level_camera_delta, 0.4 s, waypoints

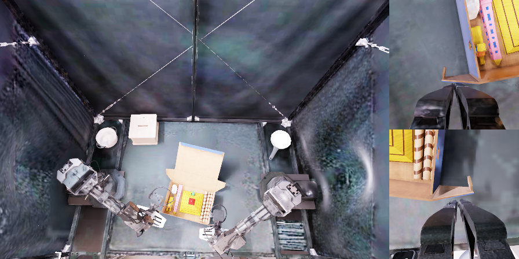R 118 1178 25, 4 94 35, 100 -1 -8, 0. L -175 1175 103, 13 94 32, 91 1 -41, 0. Camera 1250, 2 90 43, 100 -2 0

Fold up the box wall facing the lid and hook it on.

R501494520499448502500 L507498519499550499500
